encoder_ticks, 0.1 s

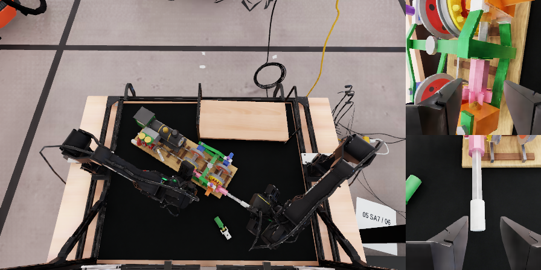R joints 46 99 58 -41 38 74, -153 -164 86, 35 53 -77, 85 -52 2, 28. L joints -23 105 59 -18 -38 20, -52 59 82, 44 -56 -70, -66 33 -68, 35. Camera -297 6 1043, 41 1 -91, 1 -100 -1
2572,3172,2709,1583,2481,2893,28,1787,3242,2719,1841,1611,2272,35

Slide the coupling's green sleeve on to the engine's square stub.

2581,3144,2712,1545,2482,2906,27,1780,3231,2731,1813,1623,2226,36
